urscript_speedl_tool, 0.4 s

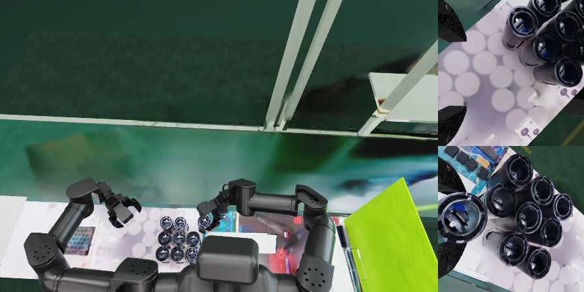R -52 1312 304, -44 86 -25, -48 1 88, 61. L -396 1276 311, 18 97 -18, -70 0 -71, 86. Camera 1489, 1 88 48, 100 -1 0

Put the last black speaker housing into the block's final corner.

speedl(in_tool([0.036, 0.061, 0.054, 0.27, 0.00, -0.49]), a=5) # right
rq_move(133) # right
speedl(in_tool([0.000, 0.000, 0.000, 0.00, 0.00, 0.00]), a=5) # left
rq_move(47) # left
